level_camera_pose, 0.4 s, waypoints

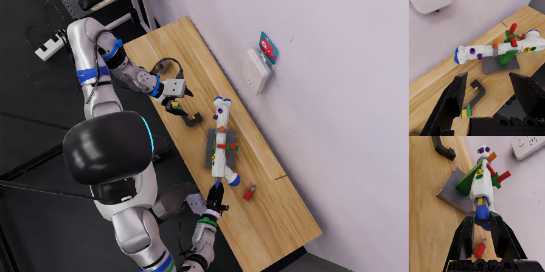R 45 957 102, 27 30 92, 67 -74 5, 20. L -50 857 343, 76 63 -15, -21 1 -98, 60. Camera 1067, 0 96 27, 100 0 0
R511739275527530592567426505020 L487714336576563485479501402060

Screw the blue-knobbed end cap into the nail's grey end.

R512738276520532593583445502000 L487714336576564485480501402060
